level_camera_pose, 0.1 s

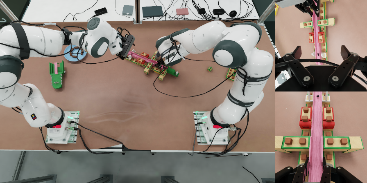R 134 1028 719, -45 85 27, 49 -2 87, 31. L -61 806 662, 44 87 24, -47 45 -76, 88. Camera 1087, -2 91 42, 100 2 0
R534757430455585527549498587031 L485701416544587524453545424088

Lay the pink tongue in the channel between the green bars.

R533759430455585527550498587000
